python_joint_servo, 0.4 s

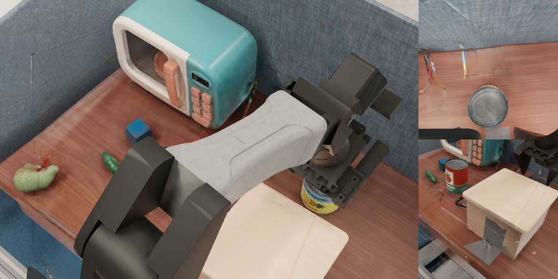R joints -4 109 84 -40 0 0, 417 -31 79, 43 -3 -90, -7 -100 0, 74. Camera -11 -175 849, 43 34 -84, 62 -78 0
arm.servo_j([-0.077, 1.899, 1.472, -0.699, -0.005, 0.000])
arm.gripper.move(0.074)

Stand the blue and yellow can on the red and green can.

arm.servo_j([-0.074, 1.958, 1.478, -0.645, 0.002, -0.002])
